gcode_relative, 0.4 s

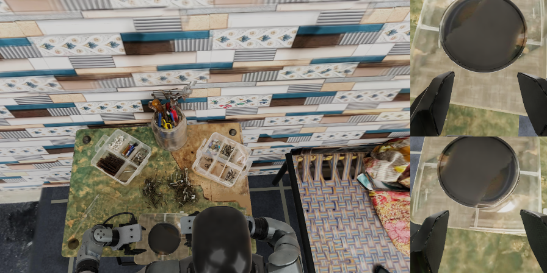R 145 95 50, -5 68 -73, 100 6 -2, 64. L 127 234 37, 4 -67 -74, -100 -8 2, 60. Camera -38 52 1095, 45 -2 -89, -3 -100 1

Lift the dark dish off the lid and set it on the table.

T1 G91 G1 X-2.1 Y5.2 Z-2.2 A-0.8 B-0.4 C1.1 S63.3
T2 G91 G1 X-1.3 Y-0.7 Z-0.8 A-0.3 B0.1 C-0.1 S60.4
